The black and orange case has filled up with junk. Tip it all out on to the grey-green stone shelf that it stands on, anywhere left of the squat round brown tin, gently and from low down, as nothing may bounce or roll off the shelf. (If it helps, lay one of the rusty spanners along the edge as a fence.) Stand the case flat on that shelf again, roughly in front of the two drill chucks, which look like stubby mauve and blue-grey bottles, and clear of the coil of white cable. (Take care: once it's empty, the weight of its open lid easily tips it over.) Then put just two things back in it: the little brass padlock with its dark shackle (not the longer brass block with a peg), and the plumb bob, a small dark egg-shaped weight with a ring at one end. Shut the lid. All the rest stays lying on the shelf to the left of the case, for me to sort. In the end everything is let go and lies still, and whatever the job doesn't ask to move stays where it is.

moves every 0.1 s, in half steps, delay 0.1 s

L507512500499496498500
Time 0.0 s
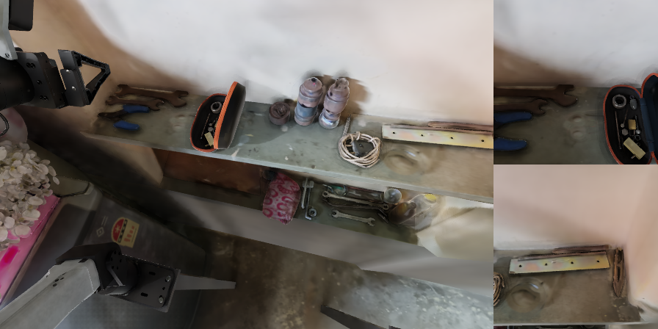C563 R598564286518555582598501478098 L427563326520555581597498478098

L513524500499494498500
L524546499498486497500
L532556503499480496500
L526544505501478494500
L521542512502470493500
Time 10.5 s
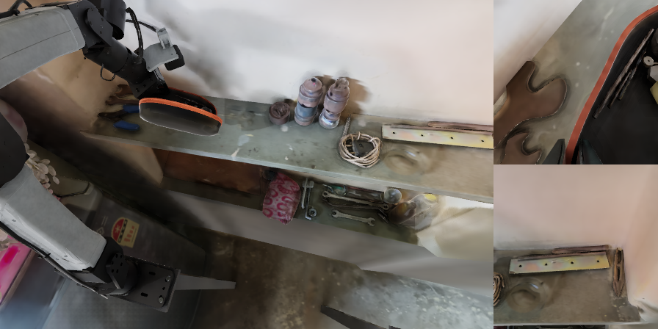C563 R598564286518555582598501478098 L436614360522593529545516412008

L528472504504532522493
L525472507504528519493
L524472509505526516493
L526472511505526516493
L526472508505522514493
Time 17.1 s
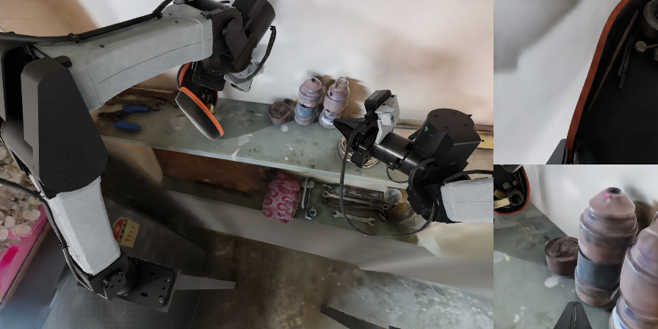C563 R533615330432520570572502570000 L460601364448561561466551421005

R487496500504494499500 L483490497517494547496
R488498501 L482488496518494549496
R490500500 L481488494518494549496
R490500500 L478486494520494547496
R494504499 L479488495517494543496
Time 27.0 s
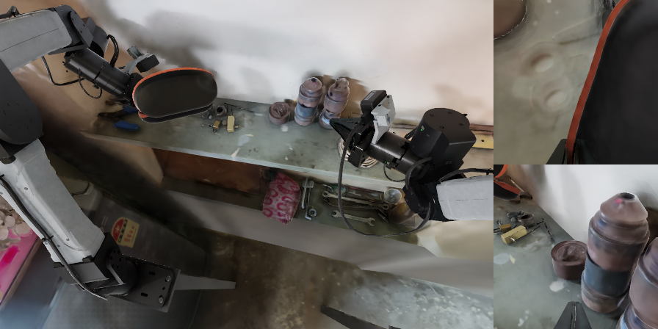C563 R531615330429519568570500572000 L429620350549587497576455453005

L470458507516536553496
L472460506517540550496
L474460505516540548496
L473456507517542547496
L473454510518542549496
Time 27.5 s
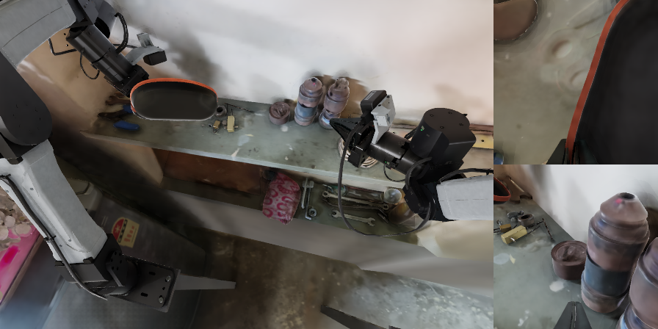C563 R531615330429519568570500572000 L427615352525597495571478433005

L476454511518542549496
L477452512520542547496
L482450516521542545496
L484448519522544543496
L488448521524544542496
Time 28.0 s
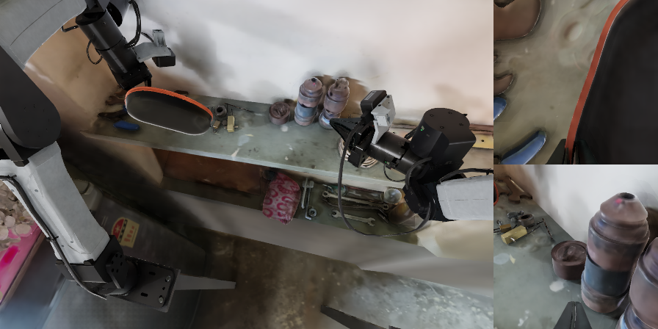C563 R531615330429519568570500572000 L426611353503600497552496415005

L491450522524546542496
L493450525525546541496
L494452529527546540496
L497456532528544541496
L497462532527542543496
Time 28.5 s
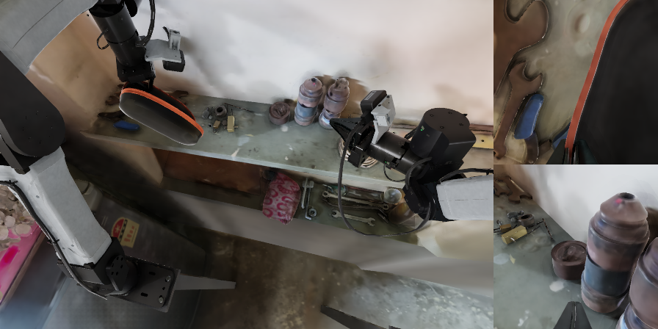C563 R531615330429519568570500572000 L429606355486599507524510403005

L502466536529538546496
L505468541530536547496
L509468546533534548496
L510466547536532548496
L509462546538530549496
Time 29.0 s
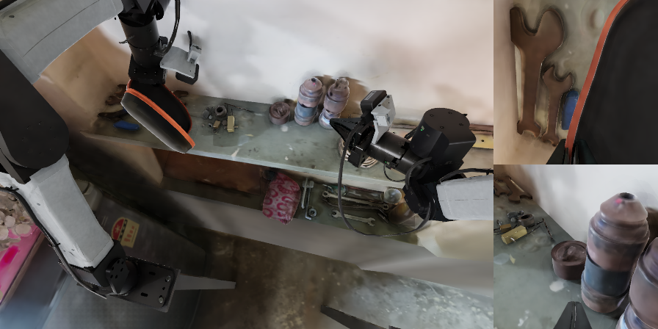C563 R531615330429519568570500572000 L433606358470593520494519402005

L511460544540528550496
L513456540542522551496
L516456535544516552496
L517456530545508551496
L519454526548504552496
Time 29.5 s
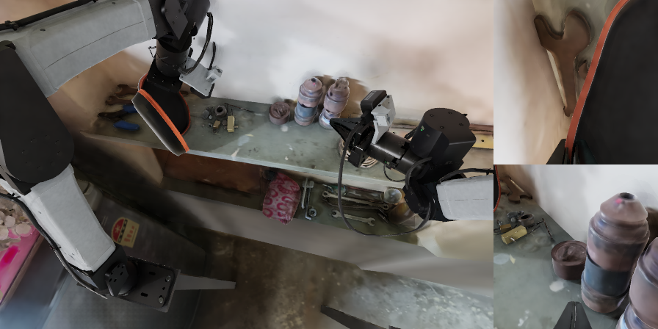C563 R531615330429519568570500572000 L439607361454580538468524409005

L518454524547500550496
L517456523544496547496
L514460522543494545496
L514470519541492545496
L514474515538492541496
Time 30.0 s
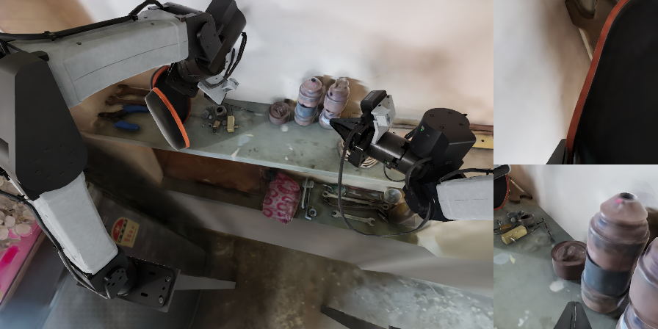C563 R531615330429519568570500572000 L446604362440561552455529415005

L514472512539492539496
L511468512537492533496
L508464511536492528496
L510464510535492527496
L513462510535494527496
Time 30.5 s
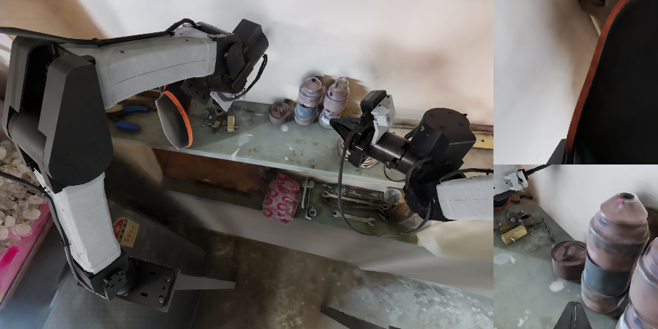C563 R531615330429519568570500572000 L450606363432546557450528418005

L513462510533496525496
L510464507531496525496
L504464509527496520496
L502466509525496517496
L500466507524496512496
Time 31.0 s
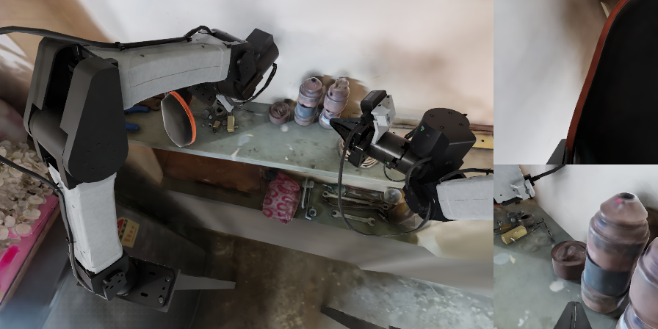C563 R531615330429519568570500572000 L452605363428537559448529419005

L500468507523496511496
L500468507521496512496
L502470509521496512496
L500472507518498511496
L500476503514498509496
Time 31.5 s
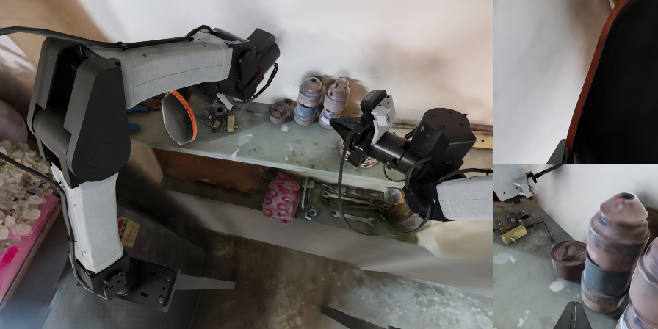C563 R531615330429519568570500572000 L452603364427533560449532420005

L497482502512498509496
L497488502508498507496
L498492501
hold
hold
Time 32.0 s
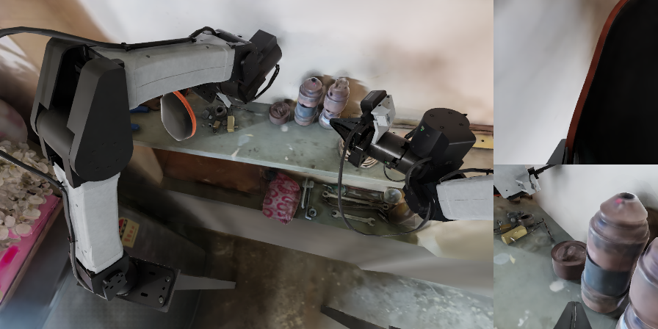C563 R531615330429519568570500572000 L452601364425526561448534422005

hold
hold
hold
hold
hold
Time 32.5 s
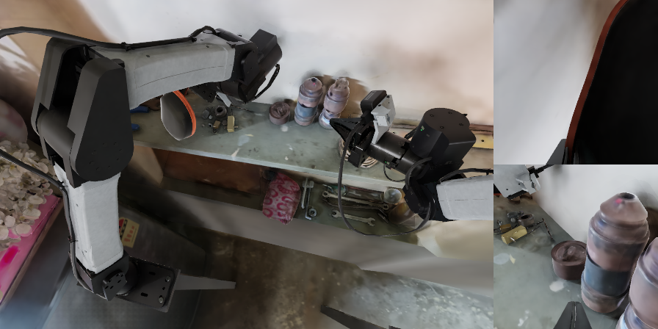C563 R531615330429519568570500572000 L452600364425526561448534422005

L494500492498502494496
L488496484494500489496
L479488485491500477496
L469470488487500465496
L464460489486500454496
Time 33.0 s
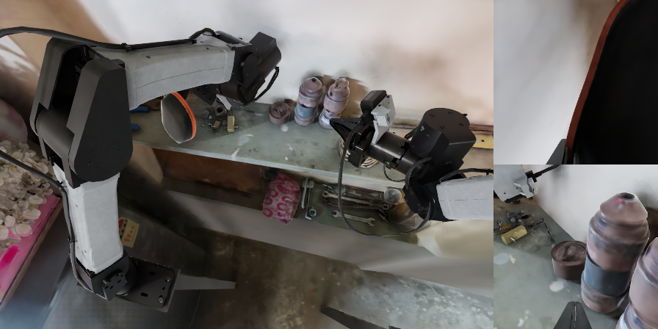C563 R531615330429519568570500572000 L452602363426530560449533421005

L460458490482498449496
L469476485478494447496
L483492477474494445496
L498500474474492442496
L502500466476490441496
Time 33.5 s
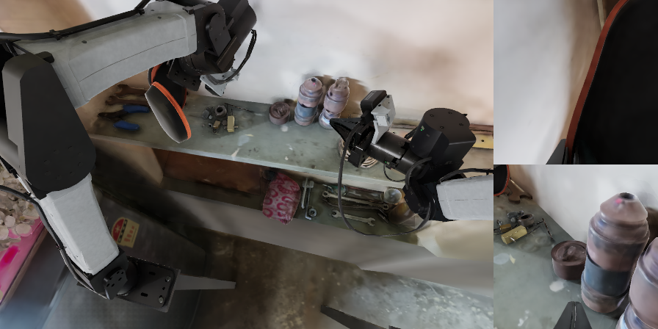C563 R531615330429519568570500572000 L446597362435555553462537415005

L505494464478486439496
L504492462479484438496
L507490462481484437496
L508492464481484437496
R494500489496506498500 L513490468481484437496
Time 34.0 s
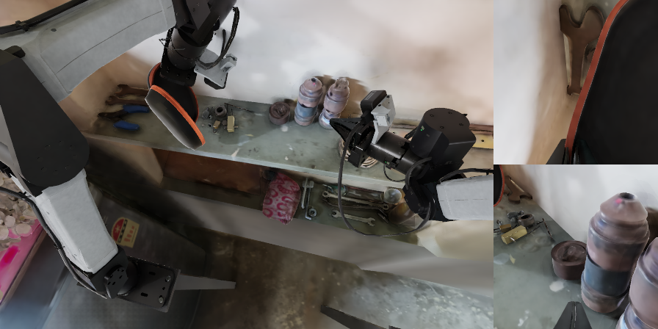C563 R531615330429519568570500572000 L446599358451578539481533408005

R487502480493512498500 L519486471480484435496
R475506456485524494500 L531490472481484434496
R468504439481534491500 L543498468480484435496
R466500431480544490500 L566512458481484437496
R474504435479552488500 L586520454482484436496
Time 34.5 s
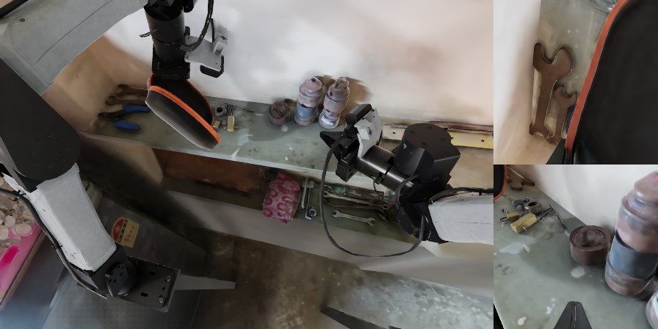C563 R524617322435526572575502567000 L449600354474594524501525403005

R499510461481546491500 L571514465488488450496
R509518466480548490500 L575516464488488450496
R511522462477552489500 L587512463491486447496
R507520460480546490500 L582510467492488452496
R498516450480544490500 L591508468492488449496
